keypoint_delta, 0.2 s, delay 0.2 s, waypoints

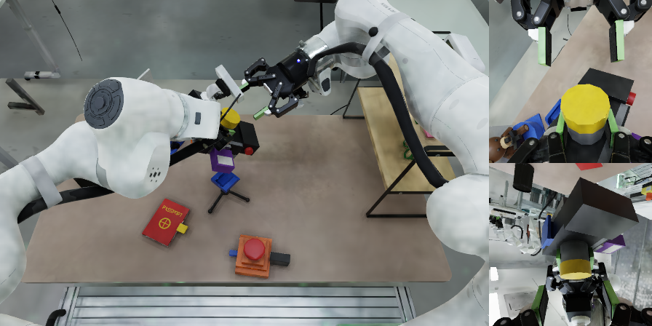R 13 528 493, -81 28 -52, 58 23 -78, 70. L -41 563 460, 41 75 52, 59 21 -78, 47. Camera 879, 1 85 53, 100 -2 0

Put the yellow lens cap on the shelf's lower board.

R488504492501502499502502499 L500499500476493532523509470
